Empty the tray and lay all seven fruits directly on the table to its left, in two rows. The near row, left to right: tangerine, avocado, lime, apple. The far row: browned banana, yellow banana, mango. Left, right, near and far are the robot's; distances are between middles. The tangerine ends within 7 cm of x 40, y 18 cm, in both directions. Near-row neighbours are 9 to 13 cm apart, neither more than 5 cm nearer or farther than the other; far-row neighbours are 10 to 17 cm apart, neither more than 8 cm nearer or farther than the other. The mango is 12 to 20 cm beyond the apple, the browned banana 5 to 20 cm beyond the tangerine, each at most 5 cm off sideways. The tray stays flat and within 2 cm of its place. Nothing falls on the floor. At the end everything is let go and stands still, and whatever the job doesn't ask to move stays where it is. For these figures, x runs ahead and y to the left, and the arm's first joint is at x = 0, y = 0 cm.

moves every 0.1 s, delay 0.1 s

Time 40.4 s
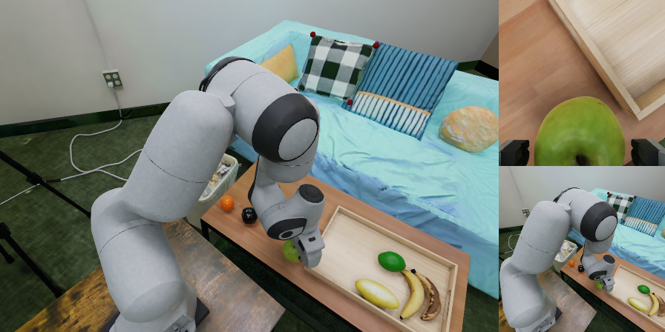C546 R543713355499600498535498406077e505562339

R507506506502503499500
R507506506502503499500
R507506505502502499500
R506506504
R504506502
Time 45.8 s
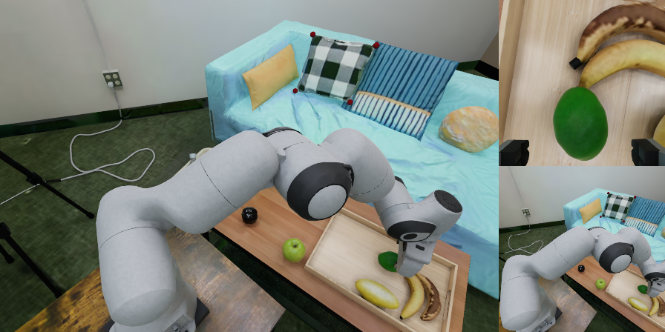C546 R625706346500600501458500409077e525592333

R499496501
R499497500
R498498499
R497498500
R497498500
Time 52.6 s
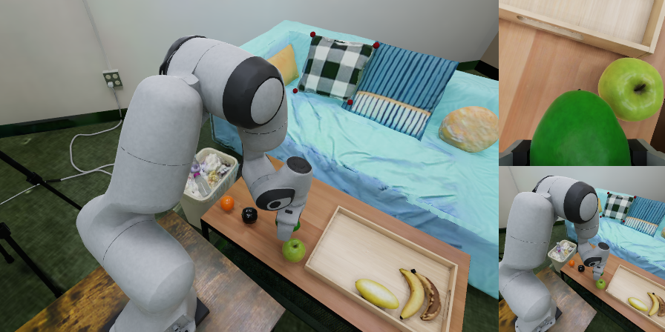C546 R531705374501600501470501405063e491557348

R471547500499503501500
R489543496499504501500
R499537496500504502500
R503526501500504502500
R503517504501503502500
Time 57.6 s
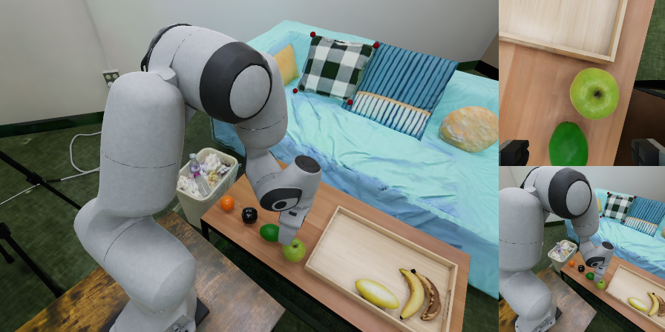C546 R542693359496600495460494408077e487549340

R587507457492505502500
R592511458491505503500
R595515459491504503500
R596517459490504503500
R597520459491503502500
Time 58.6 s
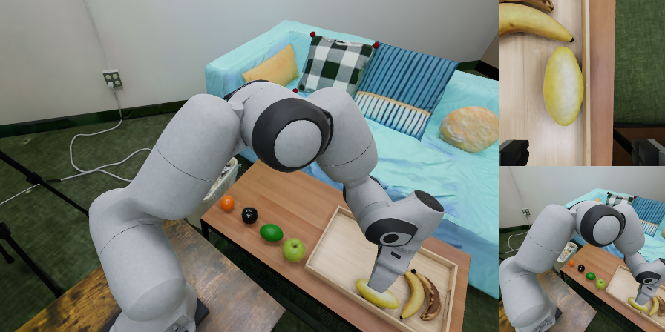C546 R596694323486597482444477420077e511568336

R527537506497495501500
R517526513499495500500
R512516514500496500500
R511510513501496499500
R510508511501497499500
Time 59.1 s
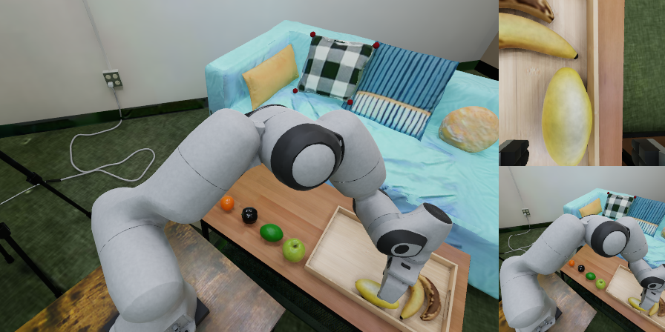C546 R602702321485596478445473421077e518579337

R510508511501497500500
R508509509500497500500
R506509506
R504507503
R502504501
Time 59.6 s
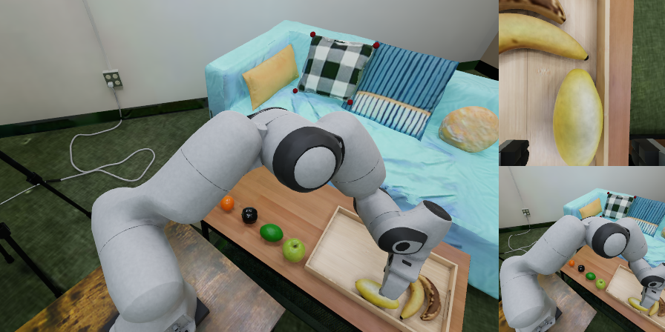C546 R605704323485596478447473419077e519581337

hold
R500497501
R499496500
R498496499
R498497499
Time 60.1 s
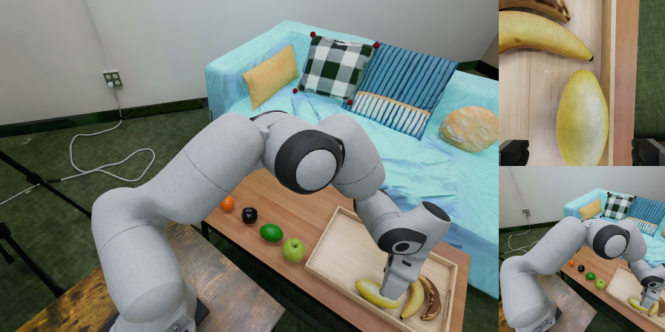C546 R605705324485596478447474419077e519582338

R498497499
R498497500
R498497501
R497498501
R497498501
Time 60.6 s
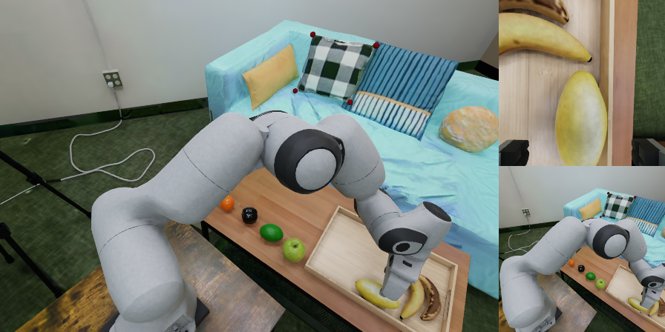C546 R605705323485596478447473419077e519582338

R498498500
R498498499
R498499499
R497499499
R497500499
R498500500
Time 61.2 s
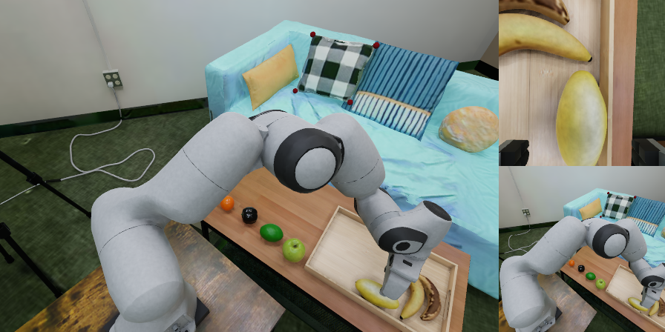C546 R605705323485596478447473419077e519582338

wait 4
R505506499
R510511496
R508525493
R506538490
R506545490
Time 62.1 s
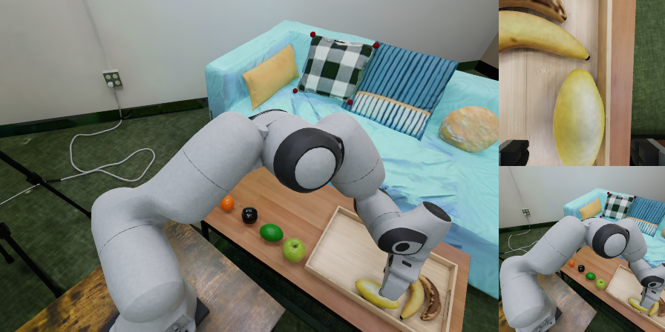C546 R604706322484596478447473420077e519583338

R507546490
R507539493
R508530495
R508521498
R508514499
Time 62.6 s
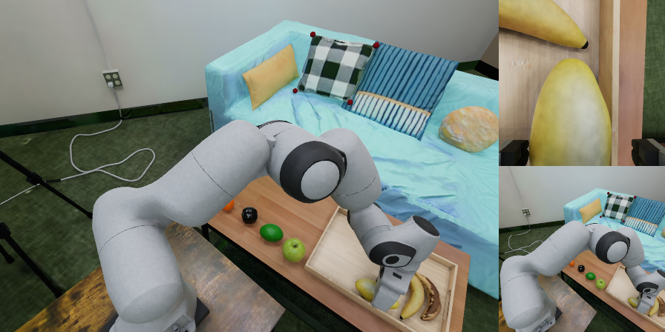C546 R602716320484596477447472420077e522588337

R508511499
R507510499
R506510499502500498495
R506510499502500498495
R506510498501500499494
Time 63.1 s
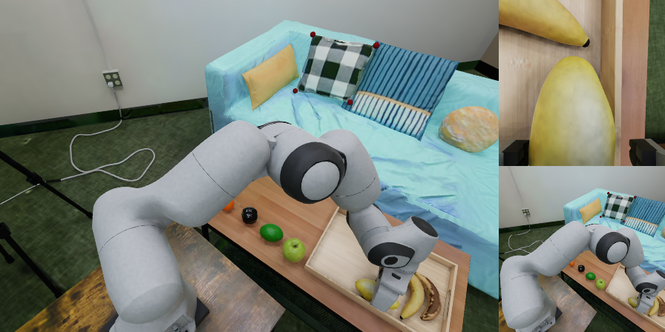C546 R602717320484596478447473420068e522589337

R505510498501500499494
R505510498501500499494
R505509498501500499494
R505508498501500499495
R505506498500500500494
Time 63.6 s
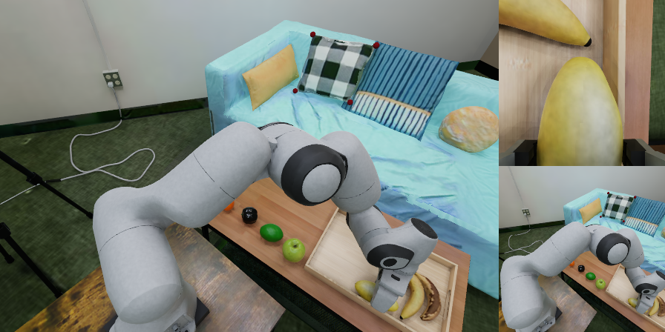C546 R602718320485597479446474420059e522589337

R505506499500499499494
R505506499500499500495
R505506499500499499495
R505506499500500499507
R505506499
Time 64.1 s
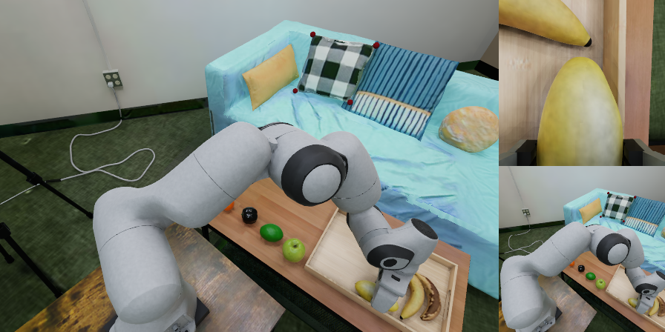C546 R602718320485597479447474419058e522589337

R505506499
R505506499
R505506499
R505506499
R505506499
R505506499
R505498499
R505490499
R500469507500498500500
R495449516500496500500
R479443539499487500500
R461444559498478501500
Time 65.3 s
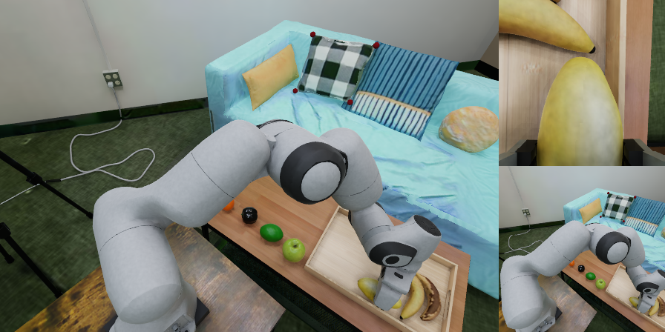C546 R604713322487597480448476418058e520586337

R445457575497469502500
R438470581497464501500
R437482580497460500500
R439489576498457500500
R443493574498457500500
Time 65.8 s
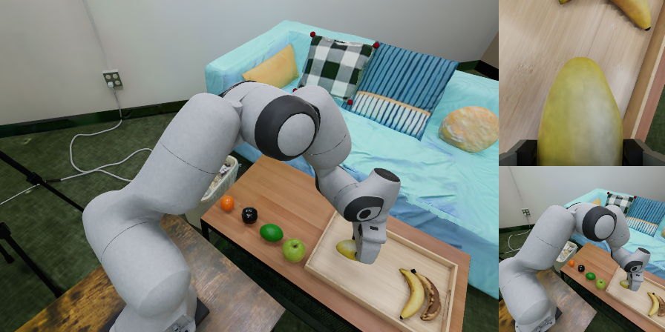C546 R586703355497597476490476404058e506572348

R447495573498458500500
R453504572498461500500
R457513571498465499500
R469526552498474499500
R481538533498482499500
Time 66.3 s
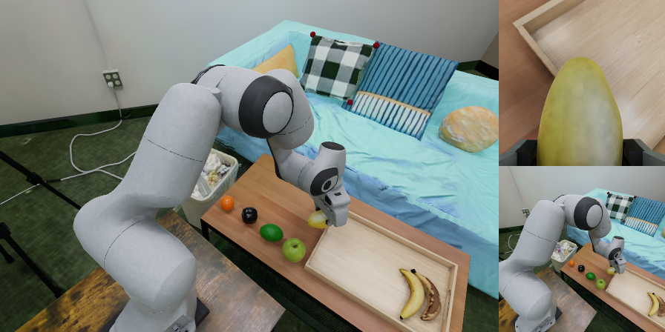C546 R567706385508597478535477409058e497571357

R495541512497489498500
R505538502497494498500
R510528500497496498500
R511519502498497498500
R508509502499498498500
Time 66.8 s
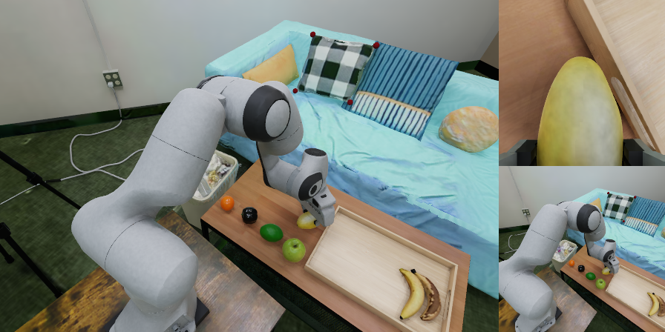C546 R563718387509597477542476412058e497578362

R505503500
R504501500499498499521
R503500500499498499521
R503500500499498499513
R503500500
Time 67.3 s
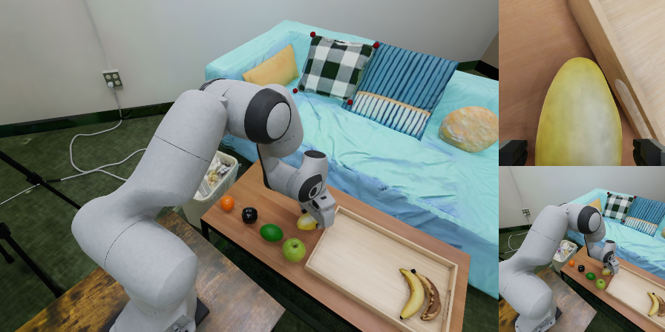C546 R564720387510597478542476413079e497580363

R503500500
R503500500
R503500500
R502500500
R502501501
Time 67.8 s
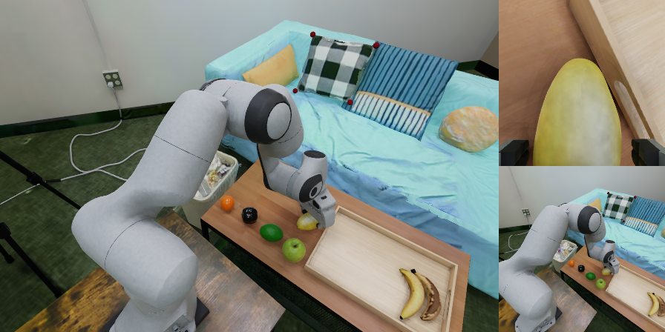C546 R564719387511597477544475414077e497580363

R501501501
R501501502
R501501502
hold
hold
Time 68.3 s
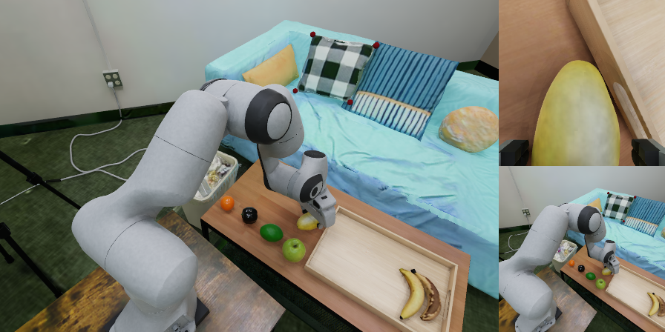C546 R564719387511597477544475414077e497580363

hold
hold
hold
hold
hold
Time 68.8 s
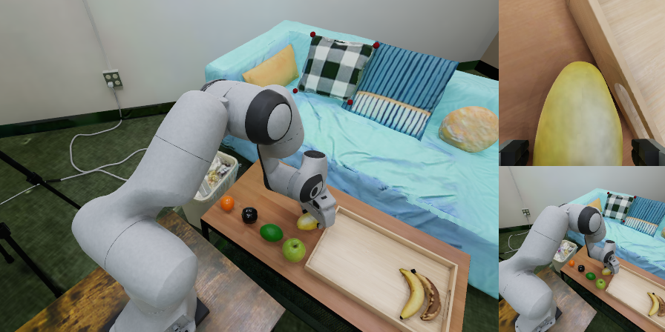C546 R564720387511597477543474414077e497579362

hold
R500491500
R500482499
R501458498500500500495
R501434495500500500495
R515425474501500502494
R524424452502500503494
R535443430504499505494
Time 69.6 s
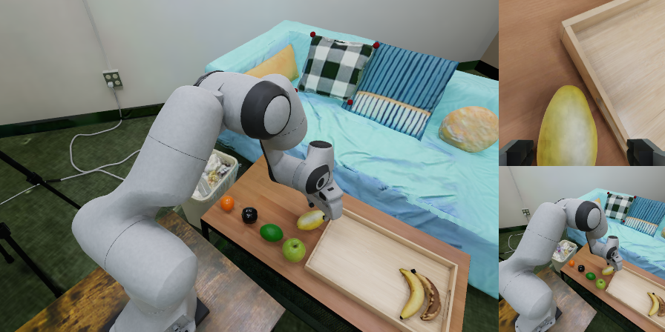C546 R571704386513597478542475413058e498572356

R542463416505498506496
R545481413506497506495
R545492418507497507500
R546497426509497506506
R550497433510497506500
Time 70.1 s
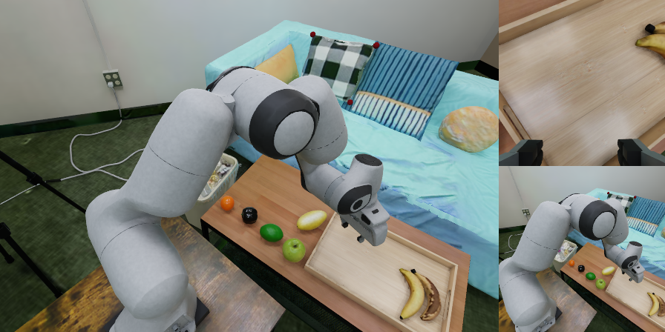C546 R592696353508598483544481412056e508566338

R554498436510496505500
R556500436510496505500
R558505436510497505500
R559509437509497506500
R556519443508497505500
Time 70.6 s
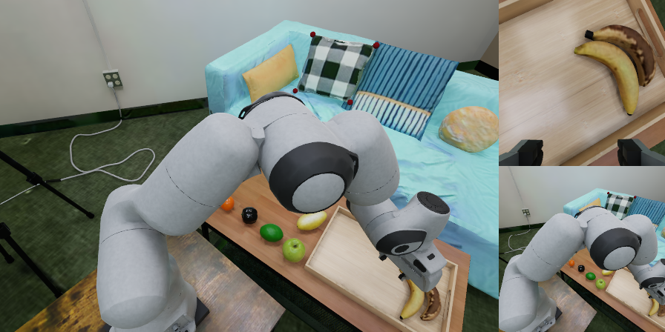C546 R611694327504600492546491412056e518570321

R554528450508497504500
R539533471507497503500
R526535489506497502500
R514525504505497502500
R507513512504497502500
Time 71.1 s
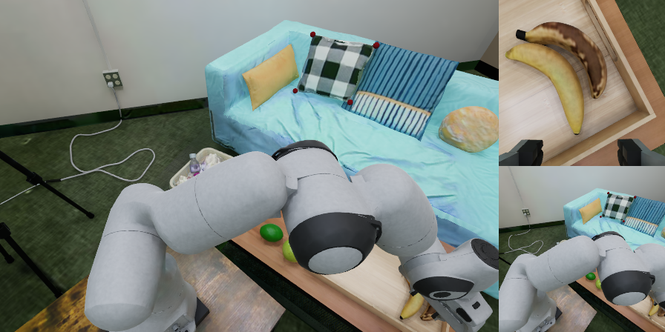C546 R627704307501600497546497411056e528585309

R504503513504497501500
R502496511504497501500
R500495508503497501500
R499496508503497501500
R498497506502498501500
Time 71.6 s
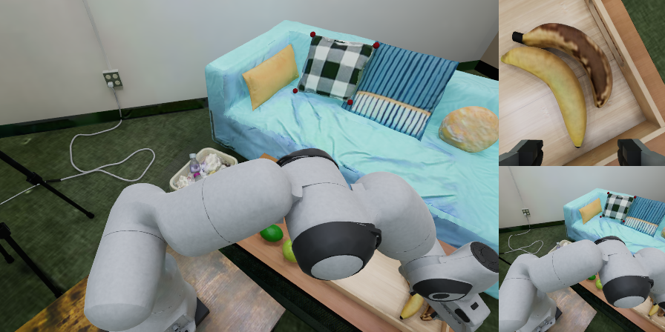C546 R628705309500600499547499412056e529588309

R498498505
R498498503
R499498500
R499498498
R499498497
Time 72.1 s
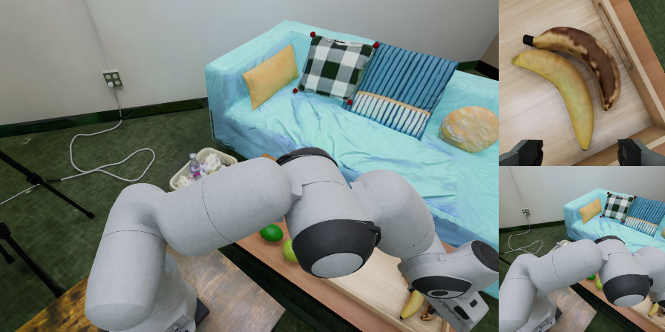C546 R628705311500600500548500413056e529588310

R499498498
R499498499
hold
hold
hold
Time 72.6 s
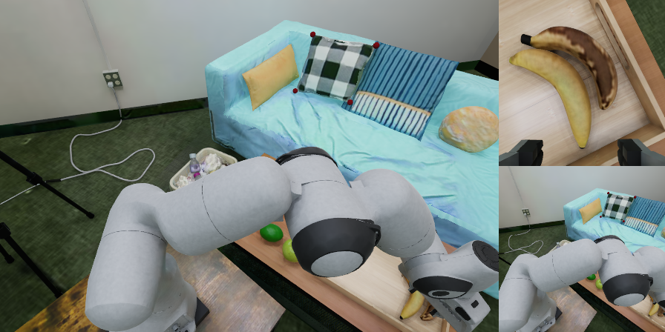C546 R628705310500600500548500412056e529589310

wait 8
R504510500
R510519500
R510537500
R511553500
R512558500
R514556500
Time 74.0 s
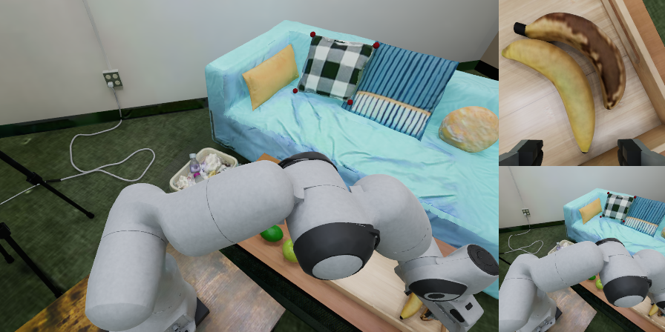C546 R626712310498600499548501413056e530592310

R514544500501500497500
R514532500501500497500
R512518500501500496500
R510509500501500496500
R509505500501500497500
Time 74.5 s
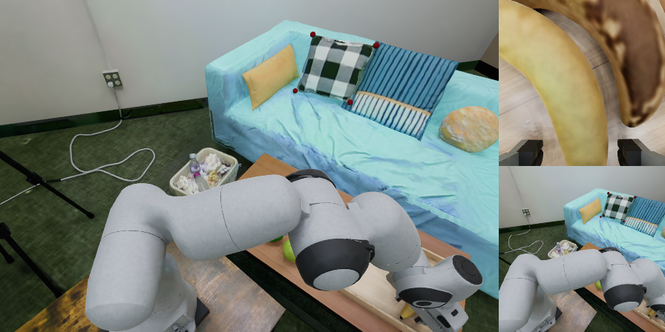C546 R626724310497600499549501413056e532602310

R506504499501500497500
R506504500501500497495
R506504500501500497495
R505504500501500498492
R505505500501500498492
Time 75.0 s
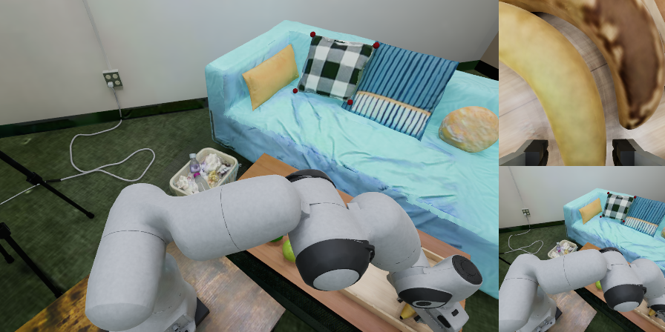C546 R626724310498600499549500413047e532603310

R505505500501500498492
R505505500501500498492
R504505500501500498492
R503505500501500499492
R503504500501500499495
